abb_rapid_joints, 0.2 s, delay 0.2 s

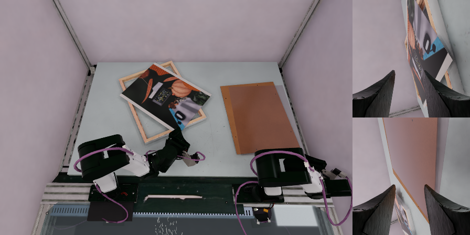R joints -93 68 18 -13 -62 26, 150 -475 86, 87 -26 -42, -43 4 -90, 40. L joints -68 96 21 56 -34 80, 247 27 104, 81 -52 -27, -22 16 -96, 39. Camera -167 14 959, 50 3 -87, 1 -100 -2
T_ROB_R: MoveAbsJ [-92.8,68.0,17.9,-13.1,-61.7,25.7], vmax, fine, tool0;
T_ROB_R: g_MoveTo 39.8;
T_ROB_L: MoveAbsJ [-68.0,96.2,21.3,55.8,-33.8,80.3], vmax, fine, tool0;
T_ROB_L: g_MoveTo 39.2;

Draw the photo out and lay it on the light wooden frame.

Stop;
